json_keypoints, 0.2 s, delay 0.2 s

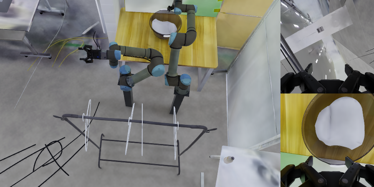R 786 -76 281, 28 13 -95, -29 96 4, 88. L -200 596 711, -20 98 9, -45 -1 -89, 88. Camera -1096 -58 2191, 40 8 -91, 18 -98 0
{"right": {"points": [752.3, -91.2, 395.4, 801.7, -127.6, 279.1, 770.8, -24.6, 283.6]}, "left": {"points": [-175.2, 479.0, 700.2, -223.6, 595.5, 662.9, -175.5, 596.6, 759.1]}}

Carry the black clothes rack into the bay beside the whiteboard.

{"right": {"points": [752.4, -90.9, 395.6, 802.0, -127.4, 279.5, 771.2, -24.4, 283.7]}, "left": {"points": [-237.9, 408.5, 703.6, -323.8, 504.9, 678.8, -284.2, 505.9, 778.8]}}
